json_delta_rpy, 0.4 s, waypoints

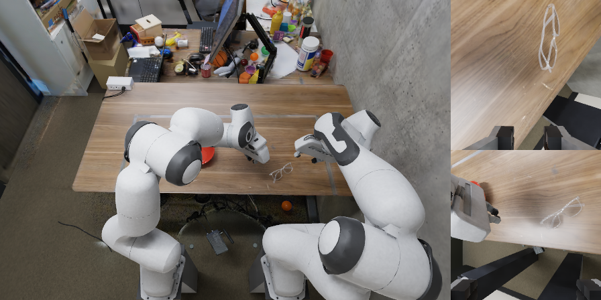R 327 -322 295, 0 50 -86, 0 -86 -50, 78. L 405 -130 141, -31 -24 -92, -67 -63 39, 23. Camera -185 -1 1176, 53 -1 -85, 0 -100 1

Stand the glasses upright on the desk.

{"right": {"position": {"x": 1.0, "y": -0.6, "z": -0.3}, "rotation": {"roll": 0.0, "pitch": 0.2, "yaw": 0.1}}, "left": {"position": {"x": 13.5, "y": -68.3, "z": -37.4}, "rotation": {"roll": -4.9, "pitch": 3.8, "yaw": -7.6}, "grip": 0.31}}
